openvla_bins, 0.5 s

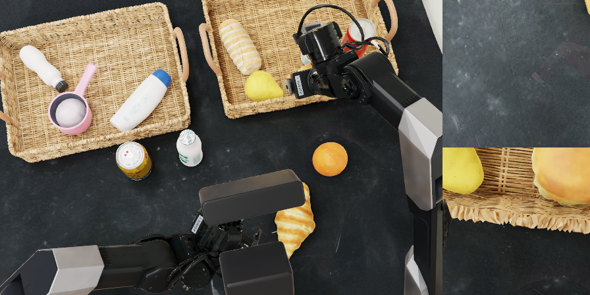R 177 -137 1107, -15 -13 98, 96 -26 11, 93. L 25 134 1019, 35 -31 89, 85 51 -16, 93. Camera 1142, 0 -28 -96

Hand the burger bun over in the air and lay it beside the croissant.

136 109 140 124 131 130 255 183 121 130 128 132 139 255
